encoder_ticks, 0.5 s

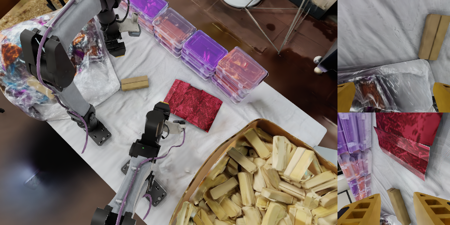R joints 29 54 14 5 -1 93, 248 -19 86, 70 40 -59, -53 -25 -81, 34. L joints 22 100 90 -80 2 52, 293 275 173, 0 -3 -100, -50 -87 3, 87. Camera 98 -202 893, 19 19 -96, 71 -71 0
2378,2664,2203,2101,2040,3101,34,2300,3185,3067,1136,2067,2639,87

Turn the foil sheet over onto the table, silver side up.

2130,2771,2150,2226,2042,3128,43,2103,3079,2734,1364,2049,2494,76
